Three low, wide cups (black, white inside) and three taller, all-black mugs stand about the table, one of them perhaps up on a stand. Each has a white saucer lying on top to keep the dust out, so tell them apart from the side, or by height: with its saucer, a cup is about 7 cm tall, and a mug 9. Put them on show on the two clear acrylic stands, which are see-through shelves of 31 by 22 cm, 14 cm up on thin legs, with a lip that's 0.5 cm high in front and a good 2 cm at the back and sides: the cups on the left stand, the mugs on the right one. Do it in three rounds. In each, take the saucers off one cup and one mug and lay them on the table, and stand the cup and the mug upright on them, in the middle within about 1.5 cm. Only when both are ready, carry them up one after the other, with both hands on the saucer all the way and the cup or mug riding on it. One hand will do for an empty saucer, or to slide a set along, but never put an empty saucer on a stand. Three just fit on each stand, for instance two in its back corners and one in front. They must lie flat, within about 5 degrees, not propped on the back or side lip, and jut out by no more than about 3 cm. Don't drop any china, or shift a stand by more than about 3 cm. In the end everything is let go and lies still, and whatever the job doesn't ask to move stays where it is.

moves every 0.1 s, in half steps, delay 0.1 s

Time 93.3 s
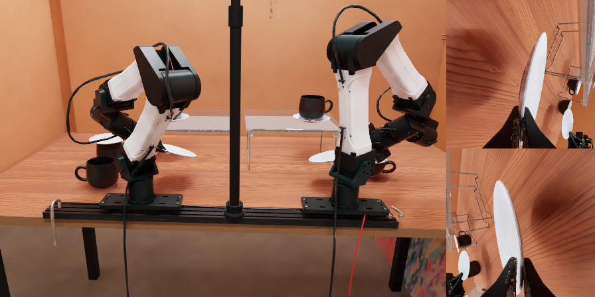C518 R587583494447562558549578461005 L459580499556560558546420539005

R423514523503506518497 L577526507489526483496
R424516525502506522497 L574532503491526485496
R426520527498504526497 L568542497489526487496
R426522527496504530497 L564550496489526489496
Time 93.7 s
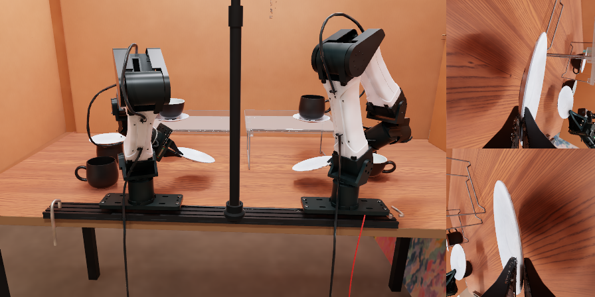C518 R576589496447564557553576463005 L471585502567558546551419529005

R435534521494502534497 L554556492489526491496
R441544512492500535497 L547560491491524491496
R458552503492502533497 L531564490493514492496
R468554498492502529497 L517562489494508494496
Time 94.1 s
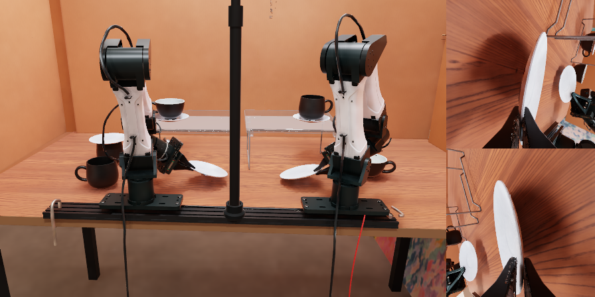C518 R569598500444562555550579463005 L479596502574558535553418523005

R478544498496502522508 L511552487492504495508
R481542493495500516500 L509544489494504494500
R485534485491500511500 L503534486492502499500
R487526481488500507500 L501526482488500501500
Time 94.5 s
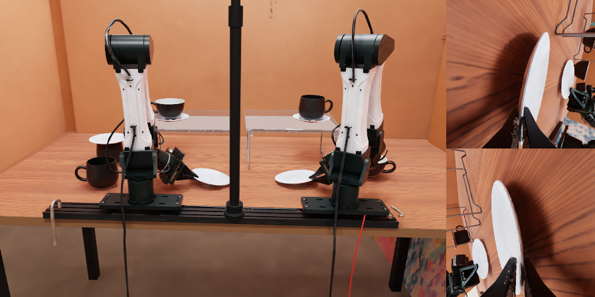C518 R566604502438554558542584466005 L481603503577554534550416520006

R491520481488500503500 L497520484490498505500
R493520482488500501500 L497518486490498505500
R493520482488500501514 L497518486490498505514
R493520482488500501500 L497518486492498505500
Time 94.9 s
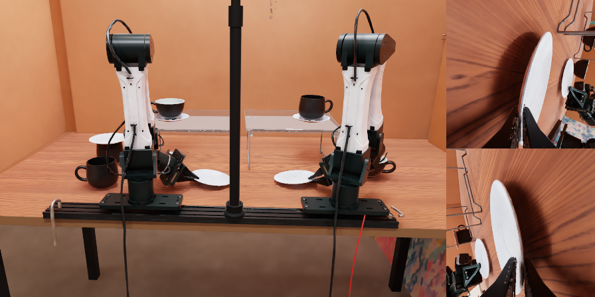C518 R566605501438554557541584465008 L481604502578554533550416521009

R493508490494500502496 L497512492494500502496
R496502498498500502490 L500500500498500500489
hold
L500496504
